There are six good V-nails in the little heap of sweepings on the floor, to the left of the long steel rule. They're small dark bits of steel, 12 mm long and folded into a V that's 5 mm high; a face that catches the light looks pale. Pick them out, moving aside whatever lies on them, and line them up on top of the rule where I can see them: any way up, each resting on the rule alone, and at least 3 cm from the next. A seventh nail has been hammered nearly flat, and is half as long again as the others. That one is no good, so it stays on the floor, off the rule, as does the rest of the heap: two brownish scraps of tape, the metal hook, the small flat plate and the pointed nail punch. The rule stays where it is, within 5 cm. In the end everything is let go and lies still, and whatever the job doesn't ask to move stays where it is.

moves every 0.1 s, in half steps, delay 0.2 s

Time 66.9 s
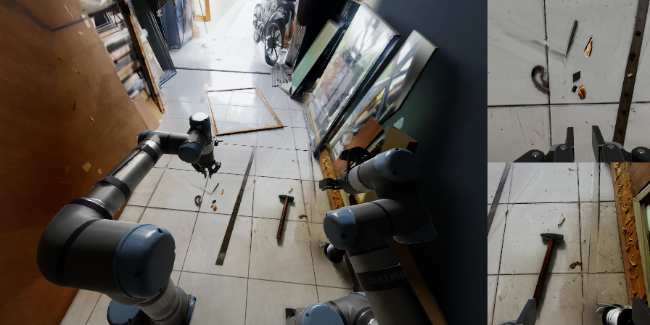C546 R589644358503589545600501491088 L463683401500600499600500492021

hold
hold
hold
hold
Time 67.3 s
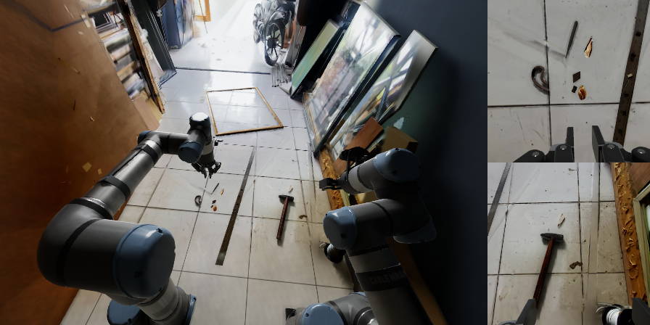C546 R589644358503589545600501491088 L463683401500600500600500492021

done
